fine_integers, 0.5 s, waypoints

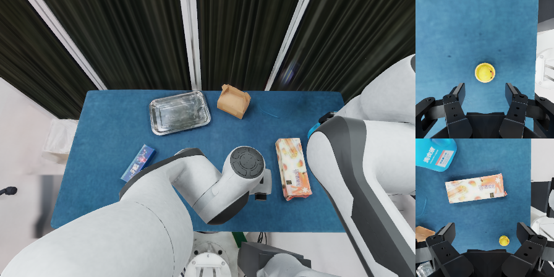R 332 -245 326, 2 -1 -100, -100 -1 -2, 85. L 249 -46 121, -1 0 -100, -100 -2 1, 58. Camera 124 14 867, 37 5 -93, 11 -99 -1
33248,-24524,32612,-22304,22005,-346,8494,24912,-4637,12133,22397,-21965,-98,5754

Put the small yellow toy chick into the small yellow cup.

done
